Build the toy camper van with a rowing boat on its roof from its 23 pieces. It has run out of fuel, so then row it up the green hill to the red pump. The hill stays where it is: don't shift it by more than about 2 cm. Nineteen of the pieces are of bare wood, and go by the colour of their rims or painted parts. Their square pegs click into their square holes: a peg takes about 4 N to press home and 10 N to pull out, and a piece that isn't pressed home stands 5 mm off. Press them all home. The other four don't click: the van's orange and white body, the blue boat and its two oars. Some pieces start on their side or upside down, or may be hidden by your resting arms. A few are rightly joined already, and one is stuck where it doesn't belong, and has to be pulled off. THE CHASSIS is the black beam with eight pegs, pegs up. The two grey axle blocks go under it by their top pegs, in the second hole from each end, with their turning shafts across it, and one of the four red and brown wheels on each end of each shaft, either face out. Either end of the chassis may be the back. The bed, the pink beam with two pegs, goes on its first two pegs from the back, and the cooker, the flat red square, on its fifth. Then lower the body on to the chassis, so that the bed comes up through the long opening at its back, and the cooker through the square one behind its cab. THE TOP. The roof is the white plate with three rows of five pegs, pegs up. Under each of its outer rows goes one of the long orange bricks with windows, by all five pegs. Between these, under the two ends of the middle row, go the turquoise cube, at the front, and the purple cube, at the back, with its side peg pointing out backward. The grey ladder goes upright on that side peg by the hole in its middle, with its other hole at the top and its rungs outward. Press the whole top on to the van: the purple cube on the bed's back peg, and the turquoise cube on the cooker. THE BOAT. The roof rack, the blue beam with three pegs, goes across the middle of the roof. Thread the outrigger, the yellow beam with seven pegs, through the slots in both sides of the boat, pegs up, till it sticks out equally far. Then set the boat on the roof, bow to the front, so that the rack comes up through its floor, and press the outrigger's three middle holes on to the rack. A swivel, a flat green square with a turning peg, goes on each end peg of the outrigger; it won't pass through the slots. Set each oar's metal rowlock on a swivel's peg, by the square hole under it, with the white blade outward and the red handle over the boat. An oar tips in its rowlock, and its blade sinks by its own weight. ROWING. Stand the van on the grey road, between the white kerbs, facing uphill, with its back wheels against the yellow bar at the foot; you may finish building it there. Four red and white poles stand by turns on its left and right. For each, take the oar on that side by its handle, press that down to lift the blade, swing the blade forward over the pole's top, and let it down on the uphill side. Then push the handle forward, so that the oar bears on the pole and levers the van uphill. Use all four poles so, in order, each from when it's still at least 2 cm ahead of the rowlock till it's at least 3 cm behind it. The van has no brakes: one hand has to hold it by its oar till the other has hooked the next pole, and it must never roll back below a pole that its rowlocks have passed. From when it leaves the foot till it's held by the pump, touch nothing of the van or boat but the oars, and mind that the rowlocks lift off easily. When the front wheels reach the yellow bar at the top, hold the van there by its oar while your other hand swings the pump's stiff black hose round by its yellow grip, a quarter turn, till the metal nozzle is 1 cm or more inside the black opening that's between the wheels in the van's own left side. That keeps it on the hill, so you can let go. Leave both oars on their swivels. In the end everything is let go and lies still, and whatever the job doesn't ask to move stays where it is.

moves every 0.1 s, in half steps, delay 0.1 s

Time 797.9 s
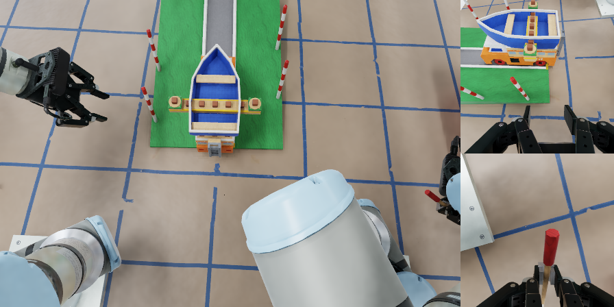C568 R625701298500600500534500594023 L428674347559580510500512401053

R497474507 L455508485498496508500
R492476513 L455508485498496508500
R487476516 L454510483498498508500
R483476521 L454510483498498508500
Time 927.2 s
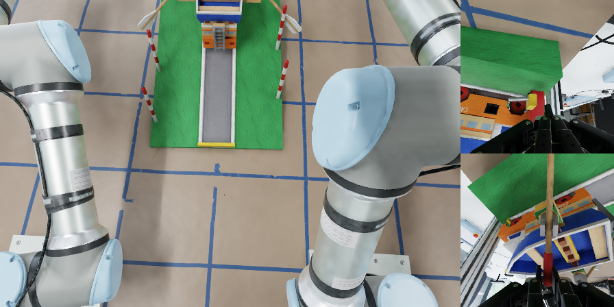C568 R503656441450578539452512413017 L447689482579559517480499598000

L505508504
L504508502
L504506502
L502504503
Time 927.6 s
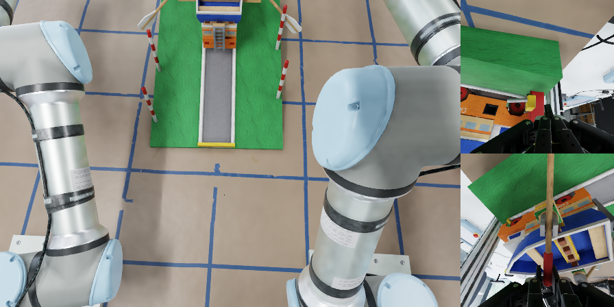C568 R503656441450578539452512413017 L447690482579559516480500598000

L501504502
hold
hold
hold
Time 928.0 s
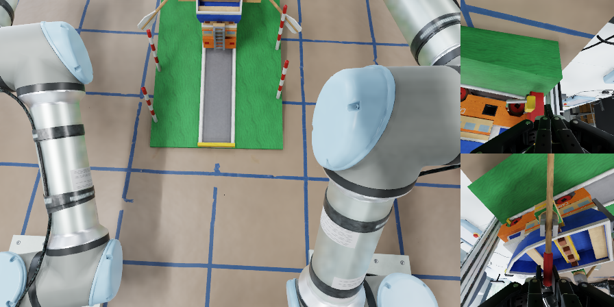C568 R503656441450578539452512413017 L447690483579559516480500598000

hold
L509508503
L520514508
L520512508
L526516509
L528520509
L526518509
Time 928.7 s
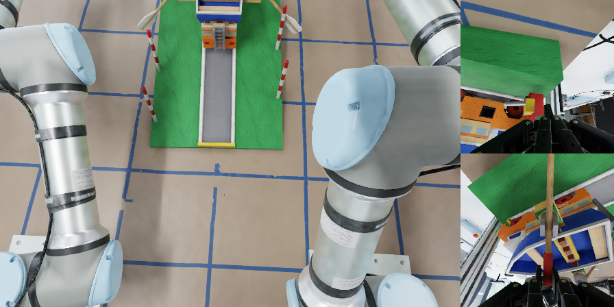C568 R503656441450578539452512413017 L450692483579559516480500598000

L523516498
L520514486
L513510474
L505506462
